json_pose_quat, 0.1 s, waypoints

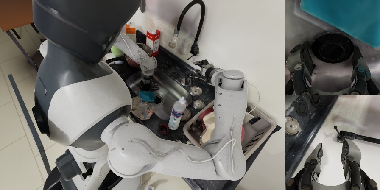R 567 -79 221, 34 84 -42, 16 39 91, 38. L 448 194 -123, 0 5 -100, -97 26 1, 76. Camera -55 -353 777, 39 45 -81, 77 -64 1
{"right": {"position": [0.567, -0.079, 0.221], "rotation": [0.103, 0.161, 0.826, 0.531], "gripper": 0.038}, "left": {"position": [0.448, 0.194, -0.123], "rotation": [0.014, -0.610, 0.792, 0.019], "gripper": 0.076}}

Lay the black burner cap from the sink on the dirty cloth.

{"right": {"position": [0.568, -0.078, 0.220]}, "left": {"position": [0.448, 0.194, -0.103], "rotation": [0.012, -0.608, 0.793, 0.023], "gripper": 0.035}}
